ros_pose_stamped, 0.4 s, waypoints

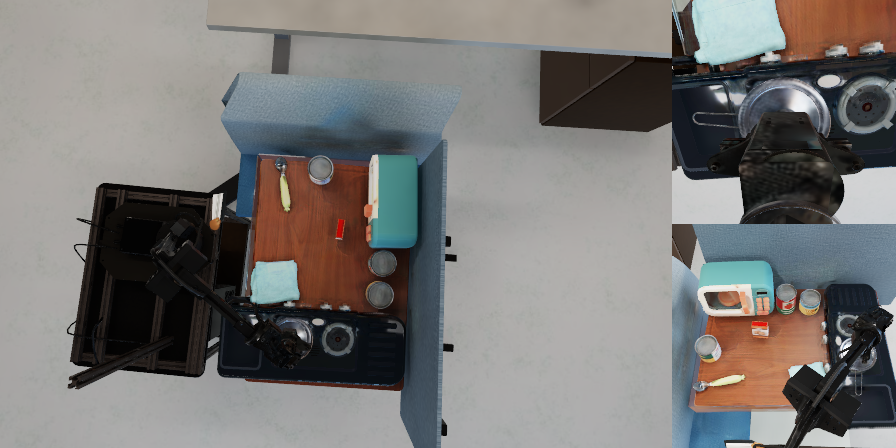R 303 -203 109, -2 3 -100, 100 -3 -2, 17. Camera 388 -19 1152, -1 10 -100, 99 11 0
pose: {position: {x: 0.3031, y: -0.2034, z: 0.1090}, orientation: {x: -0.719, y: -0.695, z: -0.004, w: 0.017}}
gripper: {position: 0.0172}

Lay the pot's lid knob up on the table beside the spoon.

pose: {position: {x: 0.3026, y: -0.1143, z: 0.1187}, orientation: {x: -0.720, y: -0.694, z: -0.008, w: -0.007}}
gripper: {position: 0.0020}
